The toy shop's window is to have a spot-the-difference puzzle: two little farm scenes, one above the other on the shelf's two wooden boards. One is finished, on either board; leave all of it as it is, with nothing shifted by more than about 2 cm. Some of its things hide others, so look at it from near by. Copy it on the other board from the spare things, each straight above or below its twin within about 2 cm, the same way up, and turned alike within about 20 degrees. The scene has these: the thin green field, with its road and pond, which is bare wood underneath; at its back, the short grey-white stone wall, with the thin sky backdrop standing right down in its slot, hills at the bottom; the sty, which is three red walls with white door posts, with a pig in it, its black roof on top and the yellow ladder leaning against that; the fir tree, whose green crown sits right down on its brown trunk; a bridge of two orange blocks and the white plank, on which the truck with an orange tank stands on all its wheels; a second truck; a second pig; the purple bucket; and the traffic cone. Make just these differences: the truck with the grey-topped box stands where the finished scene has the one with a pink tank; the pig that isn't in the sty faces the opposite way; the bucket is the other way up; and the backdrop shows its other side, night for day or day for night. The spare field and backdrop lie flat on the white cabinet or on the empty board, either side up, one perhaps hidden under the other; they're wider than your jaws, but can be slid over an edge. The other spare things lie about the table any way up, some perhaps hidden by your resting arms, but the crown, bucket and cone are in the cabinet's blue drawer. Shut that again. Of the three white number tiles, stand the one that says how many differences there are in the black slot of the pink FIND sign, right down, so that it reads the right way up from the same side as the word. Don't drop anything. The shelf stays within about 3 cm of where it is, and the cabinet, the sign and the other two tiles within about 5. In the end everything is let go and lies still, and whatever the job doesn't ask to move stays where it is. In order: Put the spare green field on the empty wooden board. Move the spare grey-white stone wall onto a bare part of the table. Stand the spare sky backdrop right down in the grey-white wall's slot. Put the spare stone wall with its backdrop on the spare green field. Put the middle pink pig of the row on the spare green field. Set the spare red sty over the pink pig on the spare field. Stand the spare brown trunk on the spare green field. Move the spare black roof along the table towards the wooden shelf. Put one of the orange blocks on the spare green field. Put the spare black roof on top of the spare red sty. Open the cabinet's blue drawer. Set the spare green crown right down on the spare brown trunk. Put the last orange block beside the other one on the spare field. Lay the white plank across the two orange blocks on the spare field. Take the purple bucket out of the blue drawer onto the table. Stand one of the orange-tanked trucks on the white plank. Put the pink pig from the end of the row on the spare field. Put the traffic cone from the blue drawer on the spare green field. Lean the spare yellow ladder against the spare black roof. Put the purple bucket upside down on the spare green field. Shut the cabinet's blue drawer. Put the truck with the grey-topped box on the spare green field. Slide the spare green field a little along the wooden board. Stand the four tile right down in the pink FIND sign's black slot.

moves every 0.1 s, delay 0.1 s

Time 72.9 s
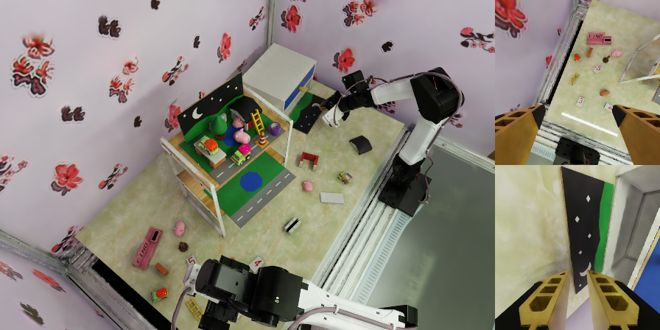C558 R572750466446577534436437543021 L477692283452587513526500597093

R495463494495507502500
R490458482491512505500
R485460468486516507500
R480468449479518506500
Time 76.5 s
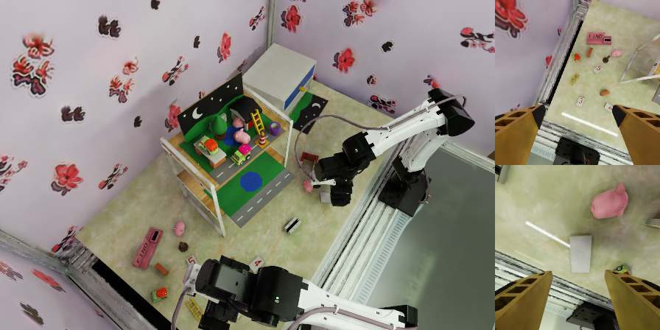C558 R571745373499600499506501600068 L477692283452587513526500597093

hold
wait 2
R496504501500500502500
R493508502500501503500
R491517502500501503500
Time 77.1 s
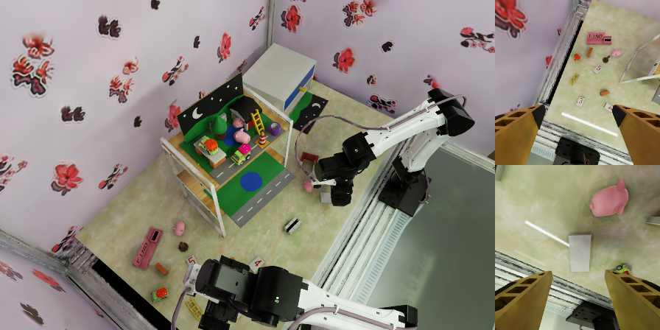C558 R571745373500600499507501600068 L477692283452587513526500597093

R488524500500501505500
R489527499500500504500
R491527499500500503500
R490519498500500504500
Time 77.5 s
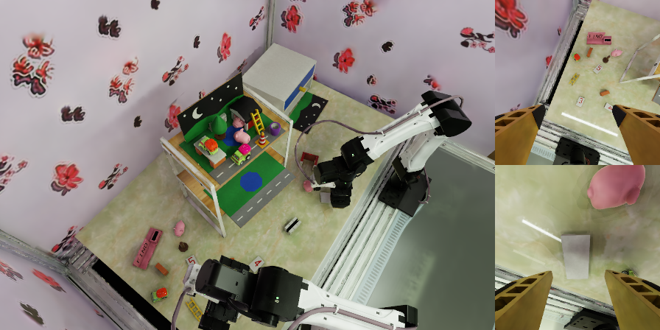C558 R573752374502600500508500600068 L477692283452587513526500597093

R491514499500500503500
R490508498500499504500
R490505497500499504500
R491503497500499503500
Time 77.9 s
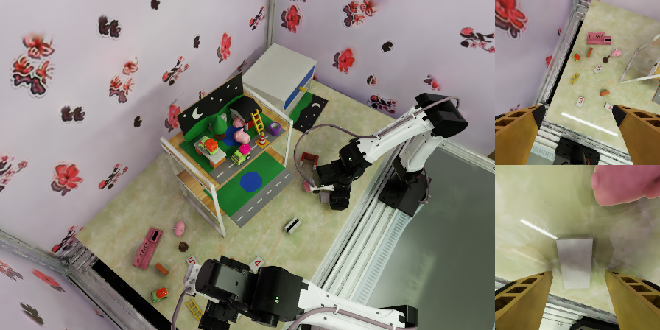C558 R573756374502600500508500600068 L477692283452587513526500597093

R492502498500499503500
R492502498500499503500
R492502498500499503500
R492502498500499503500
R493502498
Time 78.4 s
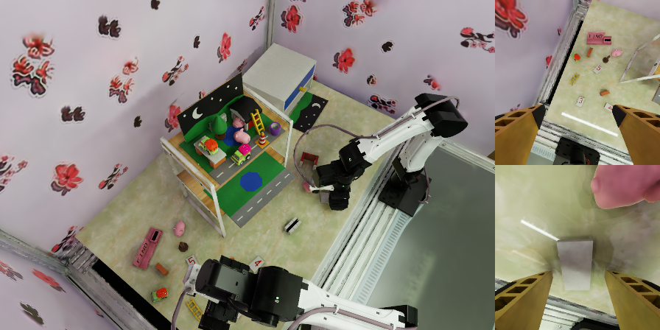C558 R572756374501600500508500600068 L477692283452587513526500597093

R495501498
R497500498
R498500499
hold
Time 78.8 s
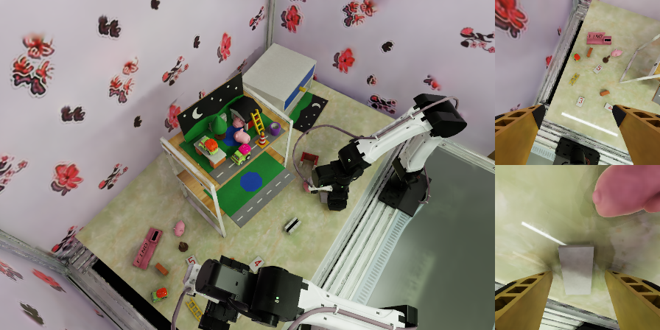C558 R571757374500600500508500600068 L477692283452587513526500597093

hold
hold
hold
R500500500500500500460
R500500500500500500460
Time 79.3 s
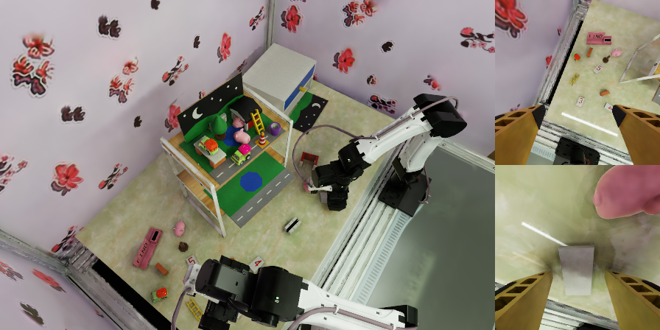C558 R571757374499600500507500600060 L477692283452587513526500597093

R500500500500500500478
R500500500500500500492
R500500500500500500492
R500500500500500500492
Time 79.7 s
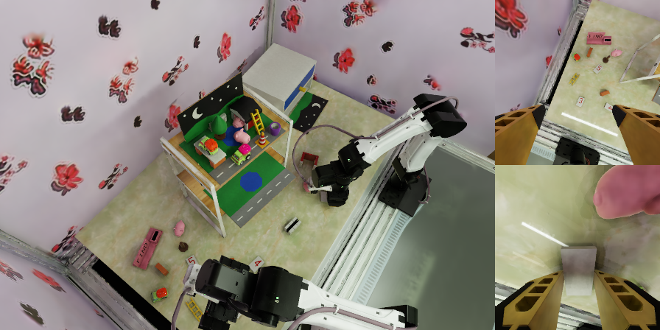C558 R571757374499600500507500600037 L477692283452587513526500597093

R502487500500501499490
R503474499500503498490
R506459502500504498490
R508447504500506499490
R509435510500514500490
